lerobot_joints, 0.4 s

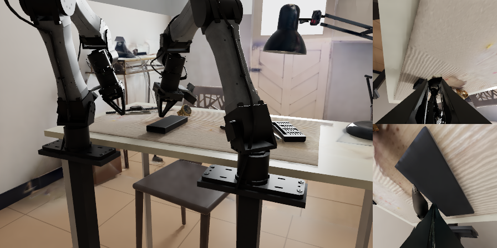R joints 48 121 95 -53 -12 86, 275 126 52, -3 28 -96, -61 -77 -20, 0. L joints 18 72 43 -56 19 -105, 209 240 66, 18 -29 -94, 85 52 0, 25. Camera -556 -332 279, 88 39 -27, 41 -91 0
{"right_j1.pos": 47.9, "right_j2.pos": 121.2, "right_j3.pos": 95.2, "right_j4.pos": -53.1, "right_j5.pos": -12.0, "right_j6.pos": 86.3, "right_grip.pos": 0, "left_j1.pos": 17.8, "left_j2.pos": 72.1, "left_j3.pos": 43.0, "left_j4.pos": -56.0, "left_j5.pos": 19.1, "left_j6.pos": -104.5, "left_grip.pos": 26}

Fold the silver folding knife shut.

{"right_j1.pos": 47.6, "right_j2.pos": 131.5, "right_j3.pos": 112.5, "right_j4.pos": -62.5, "right_j5.pos": -12.2, "right_j6.pos": 85.6, "right_grip.pos": 0, "left_j1.pos": 17.8, "left_j2.pos": 72.0, "left_j3.pos": 43.0, "left_j4.pos": -55.7, "left_j5.pos": 18.8, "left_j6.pos": -104.8, "left_grip.pos": 0}
